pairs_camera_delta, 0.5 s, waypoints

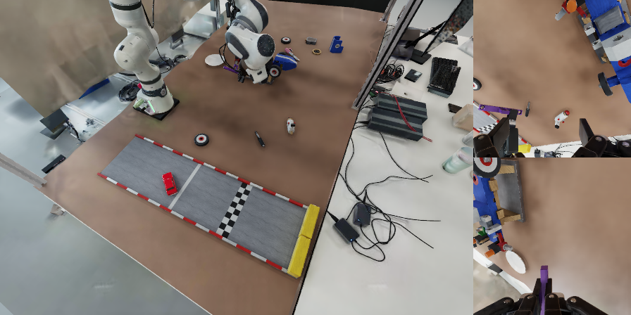R 20 -419 1058, -23 -11 97, -28 96 4, 8. L 32 -662 1067, 20 87 46, 84 -39 38, 84. Camera 869, -2 -56 -83

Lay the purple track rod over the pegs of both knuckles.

R: position x=+54 y=-130 z=+36 rotation rx=+21.2 ry=-8.3 rz=-26.6 grip=-8 | L: position x=+1 y=-3 z=+1 rotation rx=+0.3 ry=+0.3 rz=-0.3 grip=+1
